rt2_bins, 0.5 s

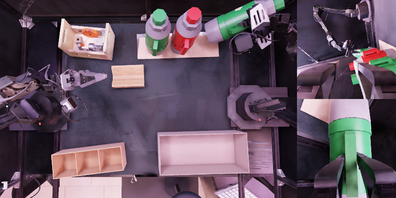R 313 -367 178, 43 24 -87, 70 53 49, 15. L 103 151 271, -2 -100 -7, 25 6 -97, 26. Camera -13 -3 857, 7 0 -100, -2 -100 0

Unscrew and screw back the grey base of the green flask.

0 128 133 115 107 135 116 255 128 128 128 128 128 128 141
